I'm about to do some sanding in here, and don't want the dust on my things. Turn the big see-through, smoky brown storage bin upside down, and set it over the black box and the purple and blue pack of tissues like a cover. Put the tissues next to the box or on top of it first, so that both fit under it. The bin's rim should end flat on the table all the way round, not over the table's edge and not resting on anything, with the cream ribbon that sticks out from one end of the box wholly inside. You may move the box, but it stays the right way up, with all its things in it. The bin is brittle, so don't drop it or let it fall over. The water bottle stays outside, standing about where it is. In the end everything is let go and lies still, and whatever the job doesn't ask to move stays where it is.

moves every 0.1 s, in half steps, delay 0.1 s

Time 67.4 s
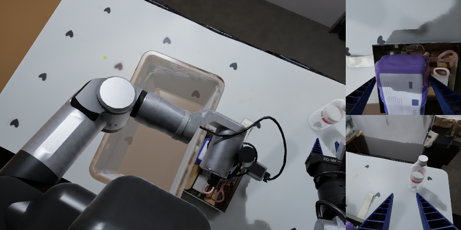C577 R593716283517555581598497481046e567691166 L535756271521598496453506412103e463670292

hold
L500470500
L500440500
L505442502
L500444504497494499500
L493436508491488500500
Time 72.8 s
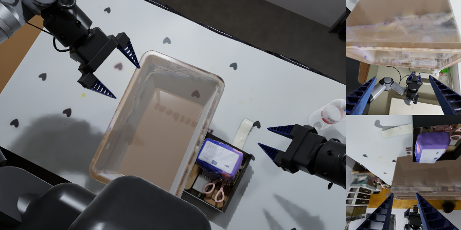C577 R552718285444573539443500418046e577686197 L464706317559564452551516584103e384653299

R477498502473516517500 L471506509476472509500
R475498503471514518500 L476506505474472510500
R477498502471514518500e509480520 L477508507473472513500
R476496505473516517500e510478515 L480508505473476513500
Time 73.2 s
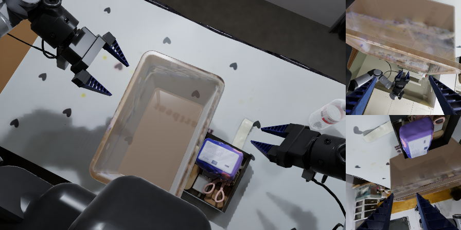C577 R547717285438572530436475428046e577685201 L459707318565560453531536588103e381653297

R481500502469516515500 L482510504473476513500
R477498502470514516500 L486510502473476513500
R477498502471514518500 L487510502472476516500
R477498502471516518500 L489510501471478514500
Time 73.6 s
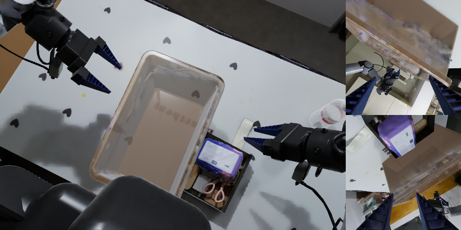C577 R542717286432570522432452444046e578682205 L456708319568556453511556582103e379653295

R478498504472516516500e504486514 L489510501473478513500
R475498503472514516500e506484513 L488512499471478514500
R479500503470516516500 L489510501471478514500
R479498503471516518500 L489510501471478514500
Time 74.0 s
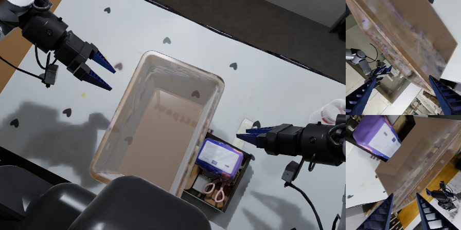C577 R537716286426565516434433465046e578681208 L454710319570553452492572568103e379653295

R477498502471516518500 L489510501471478514500
R475498503470516516500 L487512502472478516500
R475496503470514516500 L487512502472478516500
R477496502475512516500e502492508 L489510501475480512500e491508491
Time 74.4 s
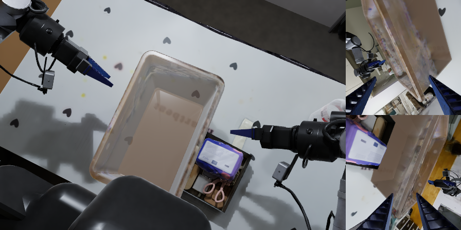C577 R532716287419558512441420489046e577681211 L452712319572550453474583548103e378653294

R483498501479512512500e504492503 L491508500478482510500e491510491
R491502500482510509500 L496504500484486508500
R494500501490504507500 L498502501493494503500
R492502502489506505500 L496500502491494504500
